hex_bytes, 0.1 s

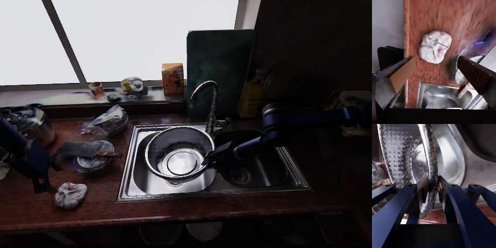R 80 604 408, -47 82 32, 68 57 -46, 16. L -448 557 313, 0 100 5, -27 -5 96, 74. Base. Camera 674, 0 68 73, 100 1 0

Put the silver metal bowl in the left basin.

8057EF849800800800FFF800800800800800800000800800800
